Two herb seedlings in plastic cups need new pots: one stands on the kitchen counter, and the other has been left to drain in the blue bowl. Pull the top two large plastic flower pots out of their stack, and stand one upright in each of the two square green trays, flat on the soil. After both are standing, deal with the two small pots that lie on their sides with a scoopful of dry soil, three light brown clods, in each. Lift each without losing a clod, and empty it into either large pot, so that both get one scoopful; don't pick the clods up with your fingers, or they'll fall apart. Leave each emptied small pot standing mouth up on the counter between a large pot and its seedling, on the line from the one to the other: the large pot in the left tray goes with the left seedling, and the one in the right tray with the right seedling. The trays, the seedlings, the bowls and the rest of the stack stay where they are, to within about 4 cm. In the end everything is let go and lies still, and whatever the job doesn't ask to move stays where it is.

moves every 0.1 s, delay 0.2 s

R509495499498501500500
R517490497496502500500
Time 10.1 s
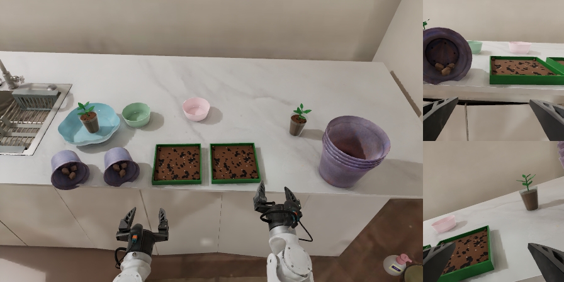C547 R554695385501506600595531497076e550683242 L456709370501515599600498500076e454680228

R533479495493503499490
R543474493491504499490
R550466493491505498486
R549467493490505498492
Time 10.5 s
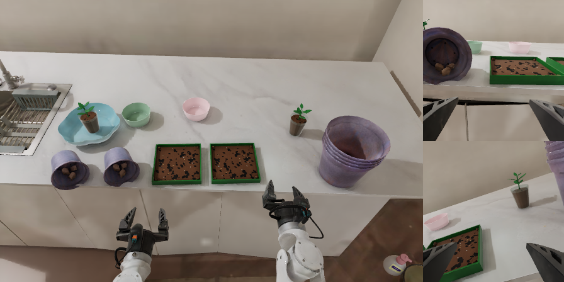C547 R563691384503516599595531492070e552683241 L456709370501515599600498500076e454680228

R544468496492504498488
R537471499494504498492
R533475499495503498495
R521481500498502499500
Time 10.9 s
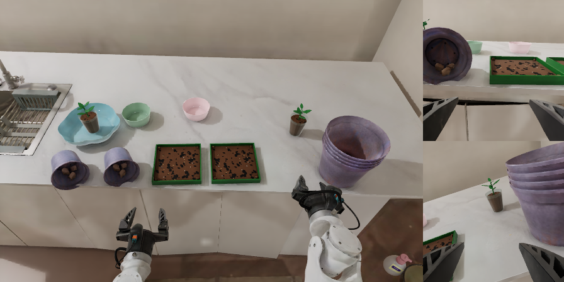C547 R581681381510530595594527482056e558684245 L456709370501515599600498500076e454680228

R523484502497502499494
R527485503495502499494
R537478504495504498500e527495524
R523484504497502499500e523495515
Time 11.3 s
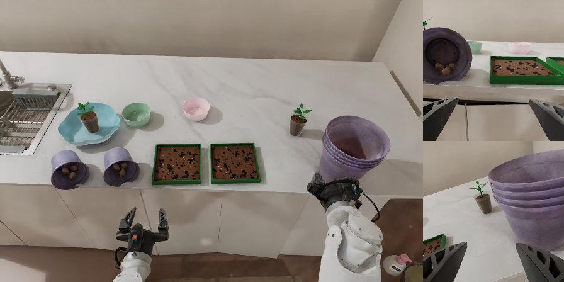C547 R591676381513537592594525477050e562684251 L456709370501515599600498500076e454680228

R525485506497502498494
R529488507495502499495
R537481509496503499500
R526485507498502498500
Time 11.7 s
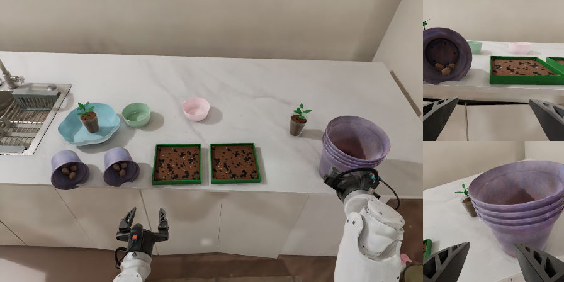C547 R601671382516543589593523473045e571682258 L456709370501515599600498500076e454680228

R527488508497501497500e537483507
R528491512496501499500e539478510
R539487514495503497500
R525489510497502498500
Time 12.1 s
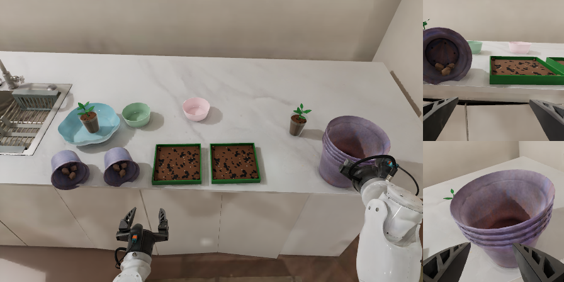C547 R611667386517547586593522470044e584676263 L456709370501515599600498500076e454680228

R524490512498501499494
R526493516498501499494e529475510
R534490519497502499500e533468513
R526491511498501498500
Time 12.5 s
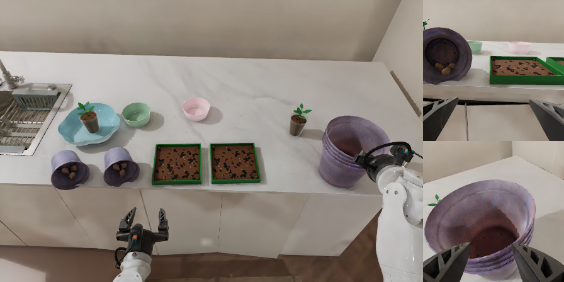C547 R622664391519551584592520467040e594669268 L456709370501515599600498500076e454680228

R524490512499501498500
R521495515
R523494515499502499500e520473508
R520493512e520473505
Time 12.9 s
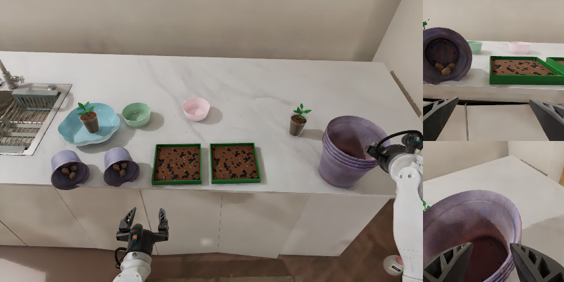C547 R631663396520554582592517466038e603660272 L456709370501515599600498500076e454680228

R519493508
R512494505
R508496505
R507498506499500500500e511482501
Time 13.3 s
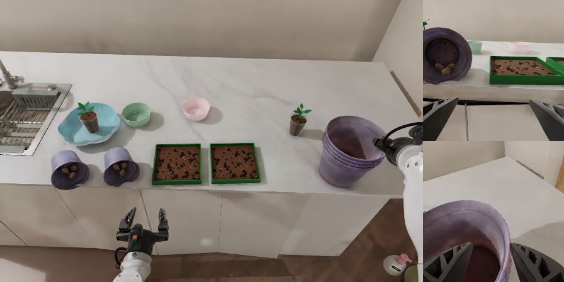C547 R637662401522554581592517464038e608651275 L456709370501515599600498500076e454680228

R508498506e512480501
R513494503
R510494504
R507497505
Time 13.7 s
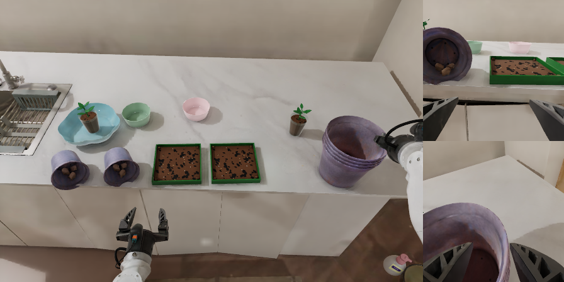C547 R639662403521555581592517464038e611647276 L456709370501515599600498500076e454680228

R505497504e506488501
R503497502e506490499
R505497499
R503498499
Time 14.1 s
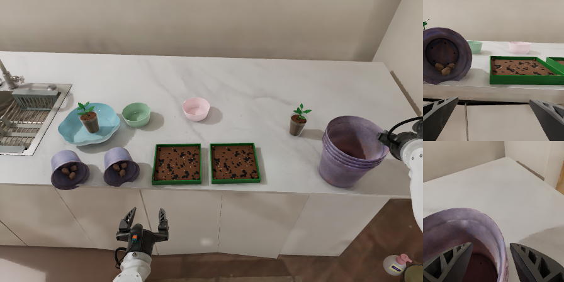C547 R641661405521555581592517465038e612644277 L456709370501515599600498500076e454680228

hold
hold
hold
R501498500
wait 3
R502507504
R503513506
R501513505
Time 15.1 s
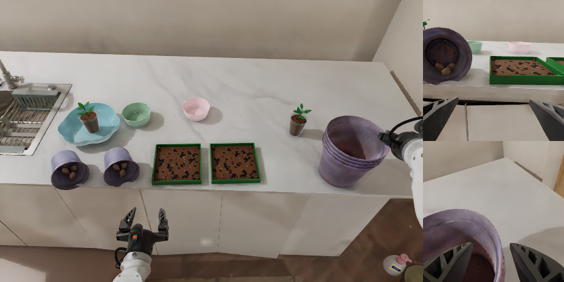C547 R642661405522555581592516464038e613643277 L456709370501515599600498500076e454680228

R500510504499501500492
R501510504500501500492
R500511504500500500495e501496502
R500510503e502495501
